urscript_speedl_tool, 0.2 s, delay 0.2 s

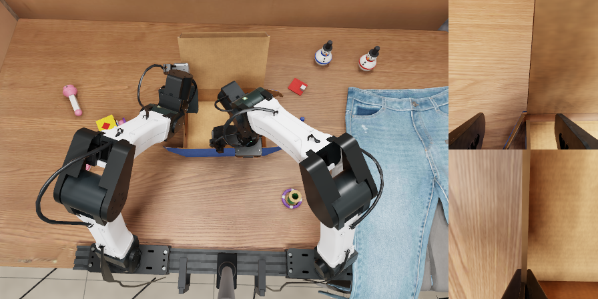R 57 847 302, 0 100 -2, -1 2 100, 2. L -120 829 468, 2 70 71, 100 -1 -1, 48. Camera 910, 0 94 33, 100 0 0

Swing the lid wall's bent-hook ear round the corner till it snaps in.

speedl(in_tool([0.000, 0.000, 0.000, 0.00, 0.00, 0.00]), a=5) # right
rq_move(255) # right
speedl(in_tool([0.004, 0.004, -0.001, 0.00, 0.00, 0.00]), a=5) # left
rq_move(121) # left
